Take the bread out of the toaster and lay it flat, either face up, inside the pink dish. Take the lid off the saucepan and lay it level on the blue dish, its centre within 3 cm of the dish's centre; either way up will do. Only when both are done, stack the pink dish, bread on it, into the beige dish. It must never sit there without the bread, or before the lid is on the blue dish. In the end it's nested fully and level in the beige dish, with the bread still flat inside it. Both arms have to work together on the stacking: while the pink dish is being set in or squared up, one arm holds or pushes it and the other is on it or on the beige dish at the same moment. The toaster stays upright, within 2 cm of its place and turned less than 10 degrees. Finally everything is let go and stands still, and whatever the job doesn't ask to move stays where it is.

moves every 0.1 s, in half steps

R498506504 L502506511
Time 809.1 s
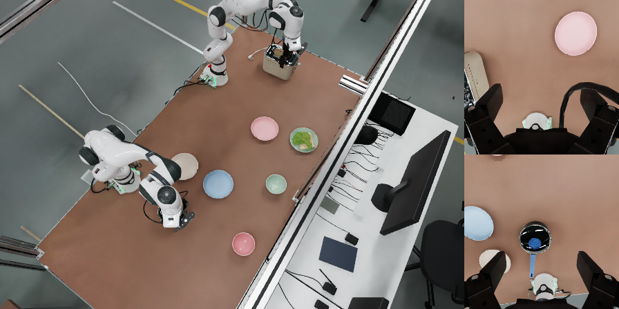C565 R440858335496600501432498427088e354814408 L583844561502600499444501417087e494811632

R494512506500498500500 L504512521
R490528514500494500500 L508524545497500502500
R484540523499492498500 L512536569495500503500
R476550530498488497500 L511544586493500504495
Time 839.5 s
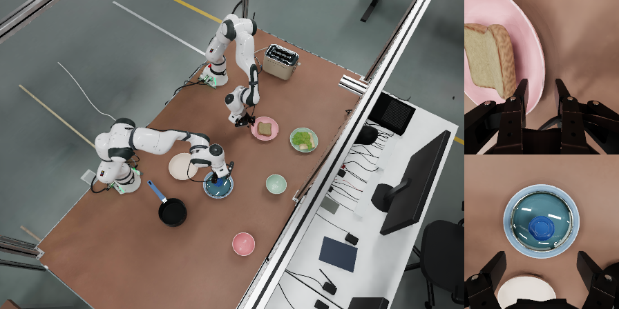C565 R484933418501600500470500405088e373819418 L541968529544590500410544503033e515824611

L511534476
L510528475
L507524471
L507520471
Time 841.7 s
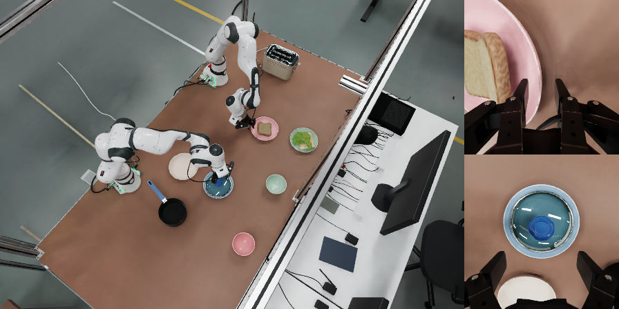C565 R484933418501600500470500405088e373819418 L542971526544590499410544502033e518827609

L506502494
L504504495
L502504496
L501504497
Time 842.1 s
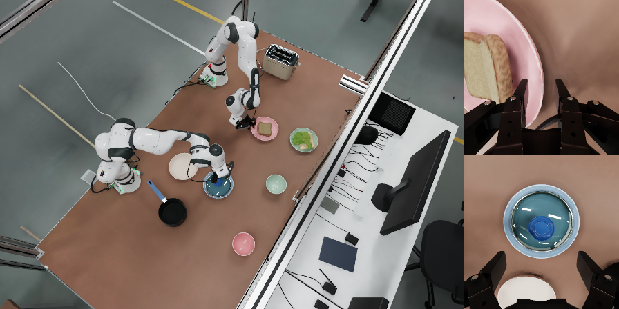C565 R484933418501600500470500405088e373819418 L542971526544590498410544502033e519827609

hold
hold
hold
L500502500502500499467
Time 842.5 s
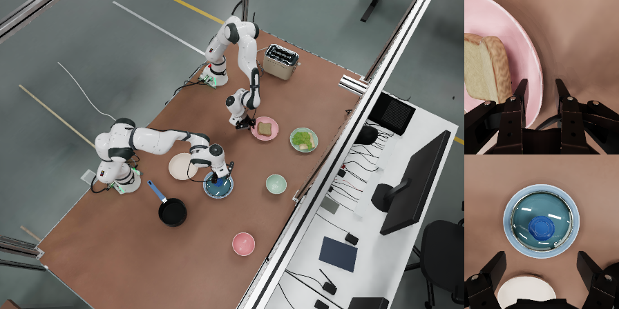C565 R484933418500600500470500405088e373819418 L542972526544590498410544502032e519827608

L501502502502500499467
L501500502502500499468
L501498502502500499483
L501498502502500499495
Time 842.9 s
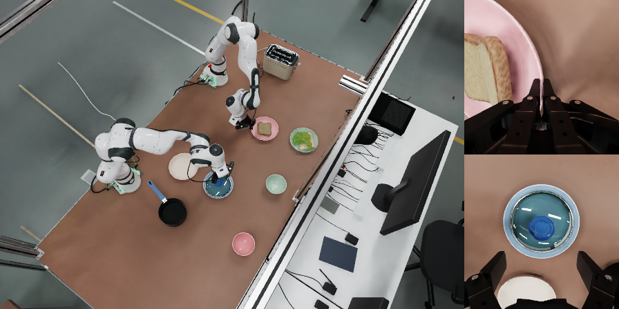C565 R484933418500600500470500405088e373819418 L542972526544590498410544503006e519827609

L501498502502500499495
L501498502502500499495
hold
R497500499 L501486502502502499495
R494500502500504500500 L501476502502506499495
R487502502500506500500 L501448502500512500495
R481502503500510500500 L501420502500518500495
R469502504500516500500 L497394502500524500495
R458504506500522500500 L495378510501526497495
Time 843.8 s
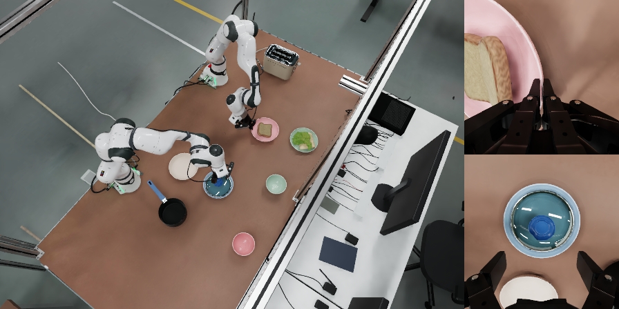C565 R483934418500600500467500406088e373819418 L542965522543590494410543510006e516824611

R448502505498524501500 L480380518501528497495
R439498506497526499500 L465388520501530494495
R436494508498528497500 L443410516501530494495
R433492508497528495500 L430430510501530494495
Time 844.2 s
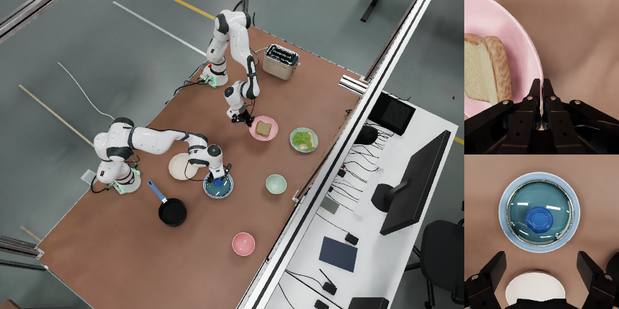C565 R478936419498600501457499410088e371818419 L537951519542590486413544523006e504817617

R433492508497528495500 L420454502501528494495
R433492508497528495500 L416472495502526496495
R433494508498530494500 L415484491503524498495
R435494507498530494500 L414490485502524499495
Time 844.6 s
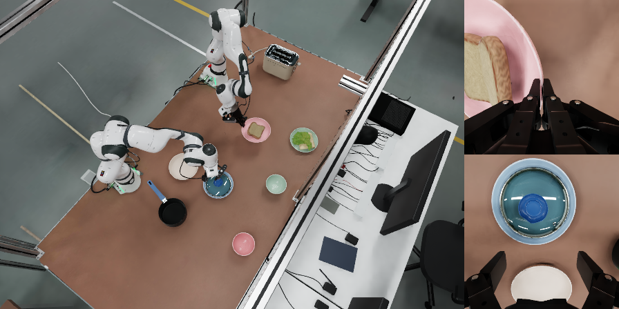C565 R472936420497600500446499416088e366816420 L524947515542589481418546534006e497815619

R435496507498530494500 L414492482502522499495
R437494506498528494500 L415494479502524499495
R437494506496528493500 L415494477502524499495
R437494506496528493500 L416496474502524499495
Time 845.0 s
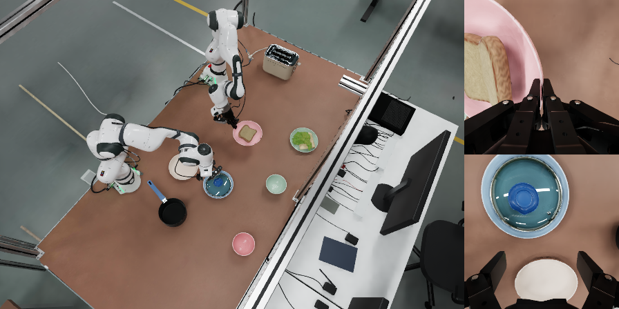C565 R465936421497600501436499423088e361814422 L510946511539589476422546543006e494815617

R435494507496530493500 L417496468502526499495
R435494507498530494500 L418496463502526499495
R435494507498530494500 L420496459502526499495
R437494506497528492500 L418498456502528499495
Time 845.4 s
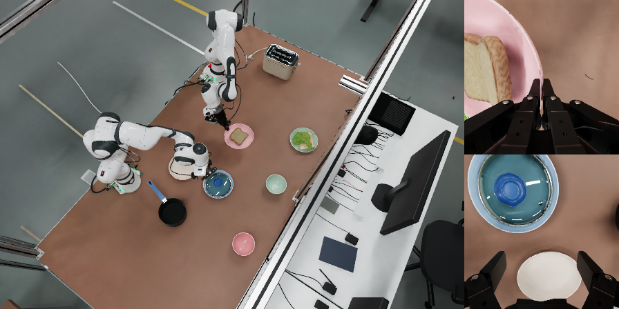C565 R459937422497600501426498432088e355813423 L497946507536589471428547552006e494815615

R437492506497528492500 L418500456502528499495
R436492508497528492500 L417500454502528499495
R436492508497530492500 L415500455502526499495
R436492508496530493500 L414498453502526499495
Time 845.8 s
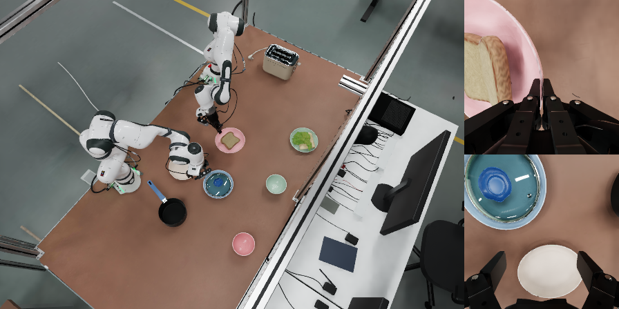C565 R452936423497600501418498442088e350812424 L484946501533588467435547560006e496818611

R436492508496528493500 L414498453502528499495
R436492508496528493500 L414498453502528499495
R436494508497528492500 L414498453502528499495
R438494507497528492500 L417498454502528499495
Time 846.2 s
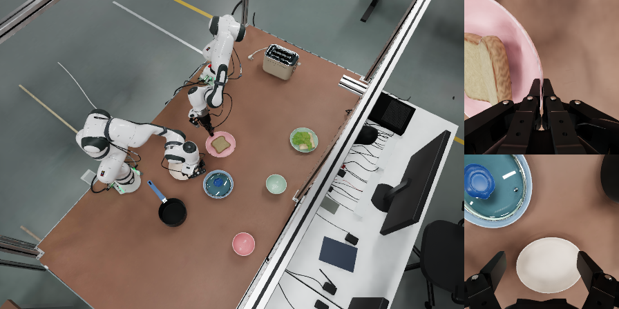C565 R446936424497600501412497453088e344811426 L470946495529588463443547568006e497821605

R438494507497528492500 L416498452502528499495
R437494506496528493500 L416498452501526497495
R438494507496528493500 L416498452501526497495
R438494507496528493500 L416498452501526497495
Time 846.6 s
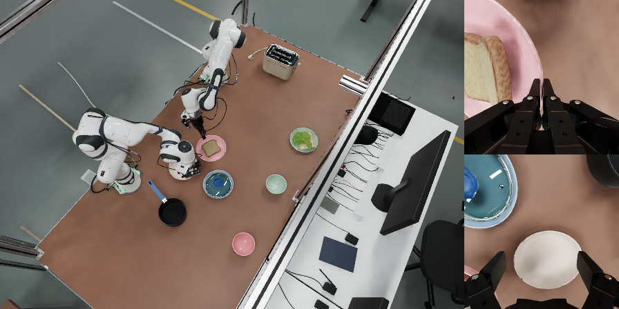C565 R440936425497600501407497464088e338811428 L457946490525588459452548574006e498825598

R439494506496526493500 L415498451502528499495
R441494505496526493500 L417498449500528500495
R447494506496522493500 L417498449500528500495
R449494507496520493500 L417498449499526498495
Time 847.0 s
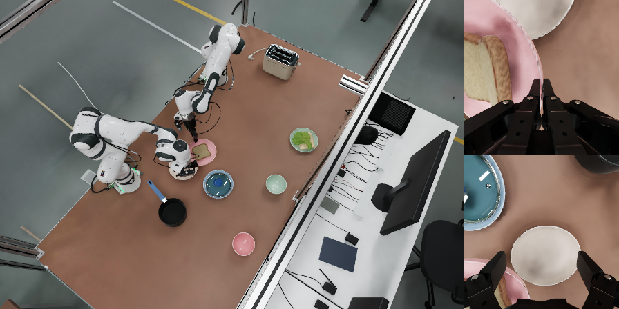C565 R434936427497600501404497473088e332811429 L444947484519588456462548579006e496829592

R457496507496516493500 L417498449501526497495
R461496506496514493500 L414496449501526497495
R467498505496510493500 L414496449501526497495
R472500504497508495500 L414498449499526498495
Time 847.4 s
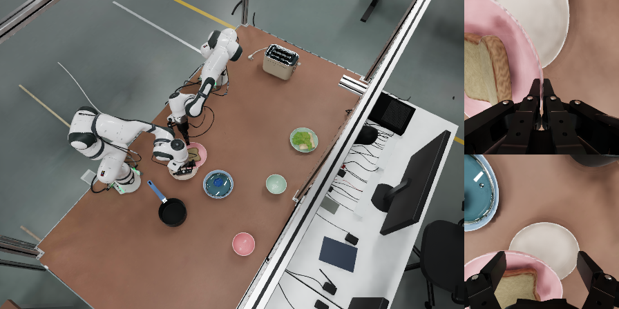C565 R431936428497600501403498478088e329811430 L431947479515588455472548583006e494835585

R476520504497506495500 L422518451499524498495
R479536504497506495500 L430534455499522498495
R481534503496506493500 L454532466500516500495
R483550504497506495500 L474536474500512500495
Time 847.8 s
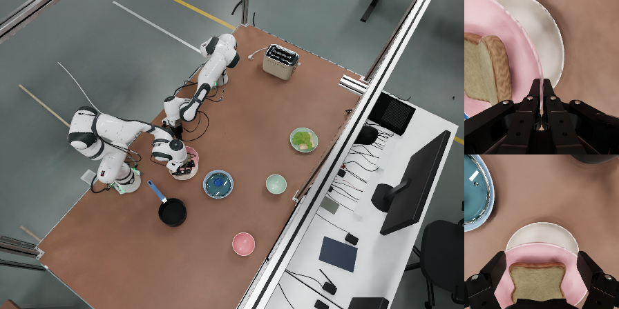C565 R430939428498600501402498478088e329811430 L421952474511588453479548585006e490841579

R488558503497504495500 L490532481500508500495
R492564503498504497500 L498526482
R492562503 L497520485
R494554502 L494514487
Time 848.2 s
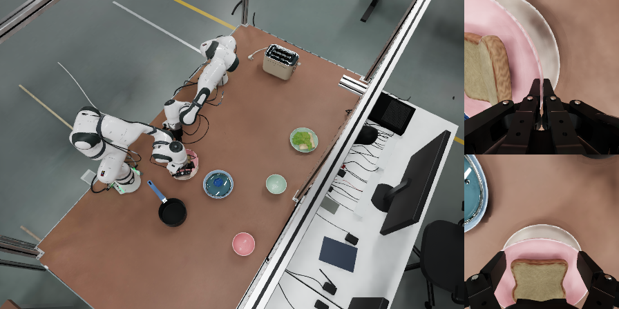C565 R429946429498600501402499478088e333811430 L421958473512588454481548586006e490845576

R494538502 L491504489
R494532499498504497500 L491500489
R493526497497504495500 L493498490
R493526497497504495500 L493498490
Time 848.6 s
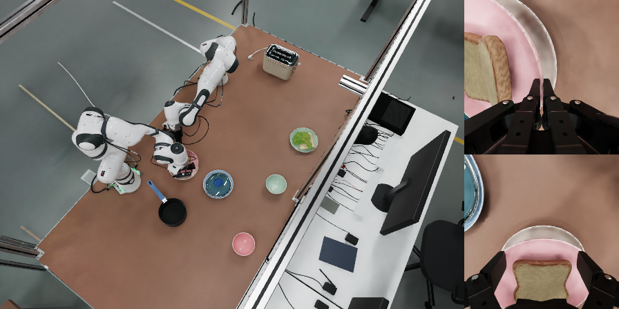C565 R430950429498600501402498478088e337811429 L420961473512588454482548586006e489847575

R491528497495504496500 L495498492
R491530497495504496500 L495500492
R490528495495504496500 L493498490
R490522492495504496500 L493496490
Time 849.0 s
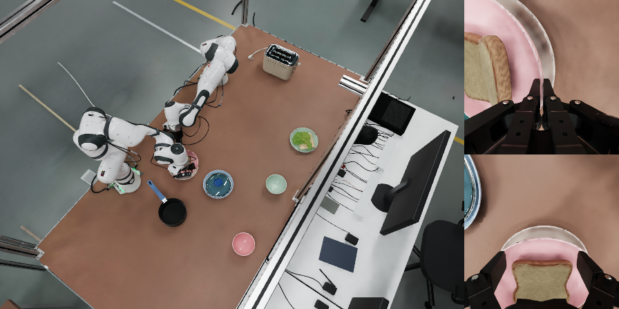C565 R430953430498600501402499479088e339811429 L421963473512588454482548586006e489848574

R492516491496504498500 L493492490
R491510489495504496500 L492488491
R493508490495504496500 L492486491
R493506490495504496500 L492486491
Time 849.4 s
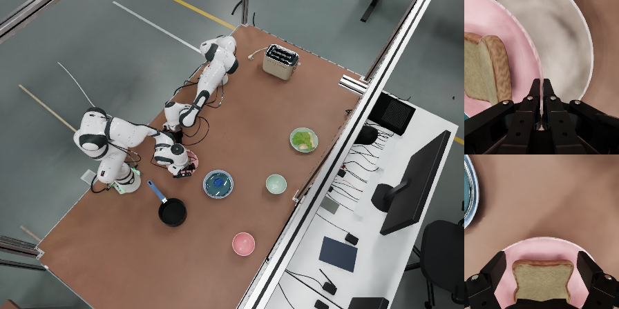C565 R429953430498600502402499479088e340811428 L420963473511588454482548586006e489848574

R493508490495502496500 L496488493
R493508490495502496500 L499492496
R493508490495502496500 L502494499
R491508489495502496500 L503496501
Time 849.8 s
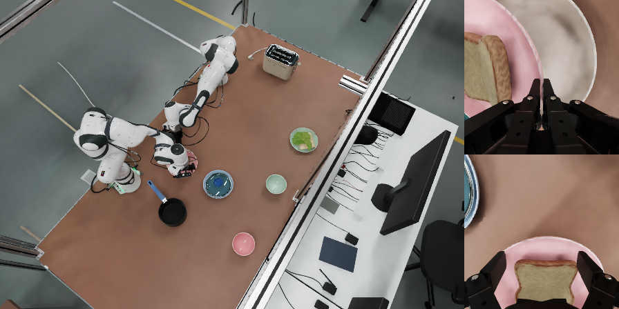C565 R430953430498600501402499479088e340811428 L419962472510588453482548586006e489848574

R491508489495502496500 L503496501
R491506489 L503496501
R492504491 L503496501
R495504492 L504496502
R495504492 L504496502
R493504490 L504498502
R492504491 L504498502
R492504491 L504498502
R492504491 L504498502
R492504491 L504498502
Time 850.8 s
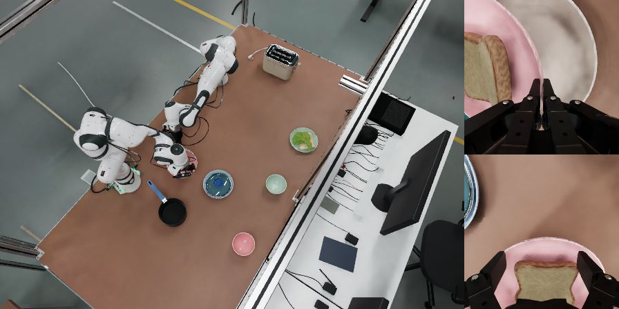C565 R429954430499600501402499479088e340811428 L419962472510588453482548586006e489848574

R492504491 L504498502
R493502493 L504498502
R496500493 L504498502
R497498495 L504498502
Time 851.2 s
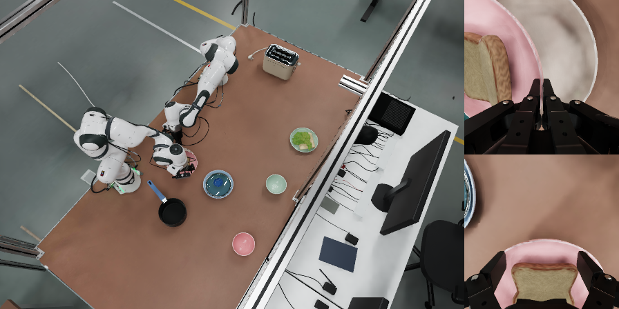C565 R429955429499600500402499480088e340811429 L419962472510587453481548586006e489848574

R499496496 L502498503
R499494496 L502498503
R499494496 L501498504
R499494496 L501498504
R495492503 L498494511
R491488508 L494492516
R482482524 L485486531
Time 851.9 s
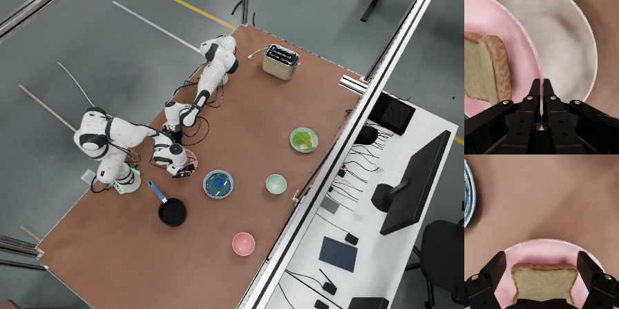C565 R428955430499600500402499480088e340811429 L419961472510587452482549585006e489847574

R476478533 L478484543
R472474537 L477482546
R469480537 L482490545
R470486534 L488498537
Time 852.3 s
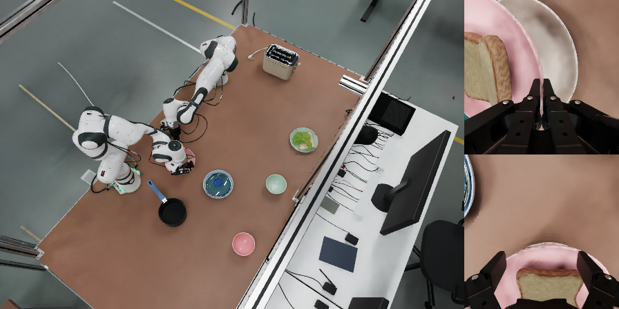C565 R427954434500600498402500479088e338811430 L416960477509587452482549585006e488845576

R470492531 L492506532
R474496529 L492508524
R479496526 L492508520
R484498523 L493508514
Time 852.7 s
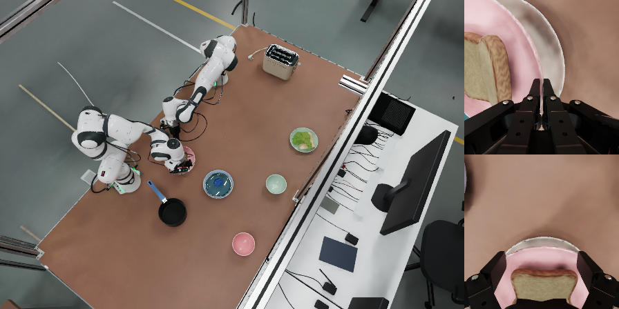C565 R424955436499600498402499479088e336811431 L415961481509588453481548586006e488844576

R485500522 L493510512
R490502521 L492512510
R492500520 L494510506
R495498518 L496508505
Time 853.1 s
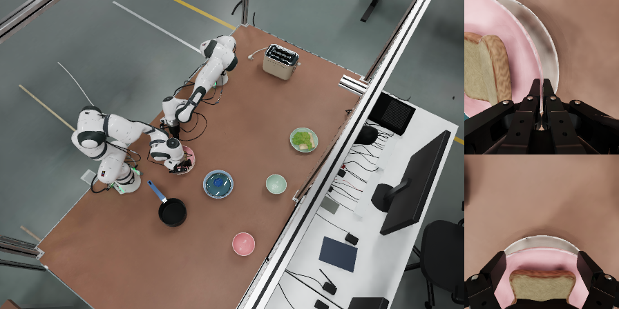C565 R423956437499600497402499479088e336811431 L414962482509588453482548586006e488844576

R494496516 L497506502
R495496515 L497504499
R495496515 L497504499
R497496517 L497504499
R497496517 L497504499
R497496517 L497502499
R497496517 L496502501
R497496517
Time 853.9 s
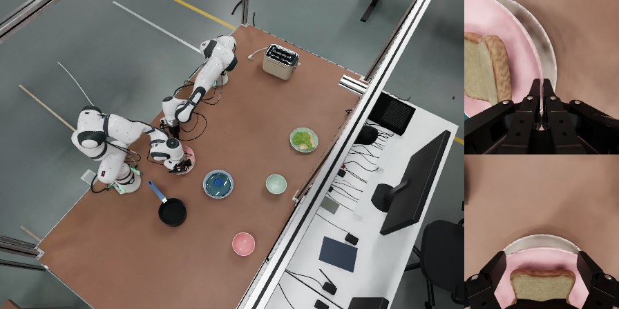C565 R423956438499600498402499480088e336811431 L414963482509588453482548586006e487844576

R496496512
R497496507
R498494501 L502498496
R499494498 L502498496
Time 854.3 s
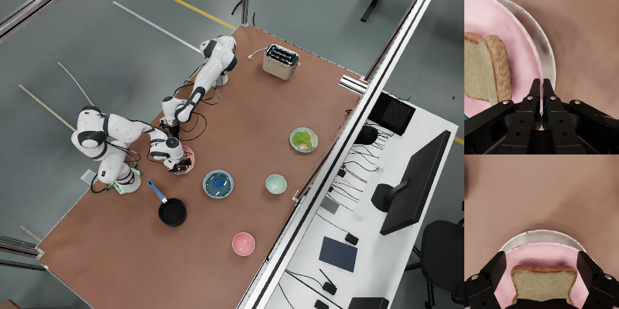C565 R423956439500600499402499480088e336811431 L414963483509588453482548586006e487844576

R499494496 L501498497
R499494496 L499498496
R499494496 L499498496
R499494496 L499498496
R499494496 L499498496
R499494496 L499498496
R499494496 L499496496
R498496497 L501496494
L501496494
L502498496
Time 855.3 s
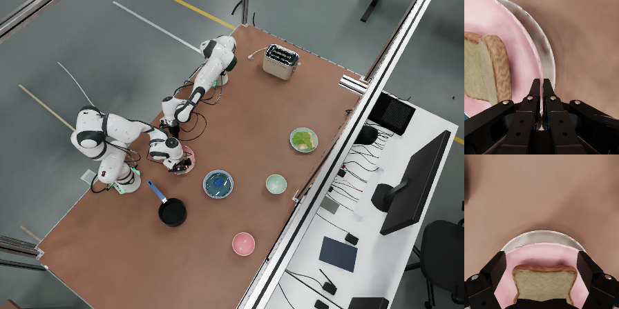C565 R423955439500600499402500481088e335811431 L414963483509588453482548586005e487844576

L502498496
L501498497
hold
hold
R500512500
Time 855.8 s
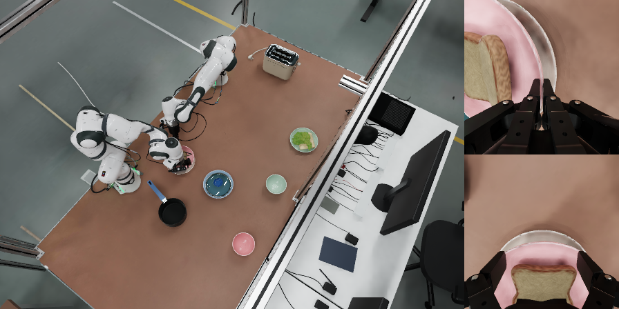C565 R422955439500600499402500480088e335811431 L414963482510587453482548586005e487844576

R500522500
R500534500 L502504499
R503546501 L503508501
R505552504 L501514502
